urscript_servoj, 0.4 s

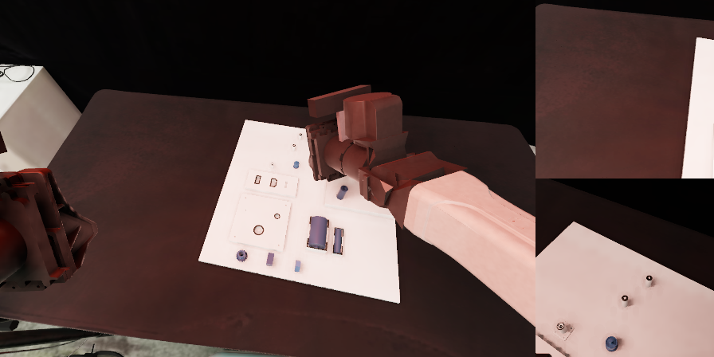R joints 19 120 93 -10 -2 -2, 536 -67 92, 75 28 -60, 36 -93 1, 28. L joints -1 69 73 -43 -3 -2, 327 253 240, 78 4 -63, 5 -100 -1, 25. Camera 225 38 528, 53 0 -85, 1 -100 1
servoj([0.3291, 2.1020, 1.6301, -0.1789, -0.0265, -0.0319]) # right
rq_move(159) # right
servoj([-0.0093, 1.2015, 1.2705, -0.7471, -0.0526, -0.0359]) # left
rq_move(169) # left

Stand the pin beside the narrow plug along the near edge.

servoj([0.3440, 2.1482, 1.6259, -0.1659, -0.0149, -0.0092]) # right
servoj([-0.0051, 1.2460, 1.2503, -0.7282, -0.0341, -0.0215]) # left
rq_move(168) # left
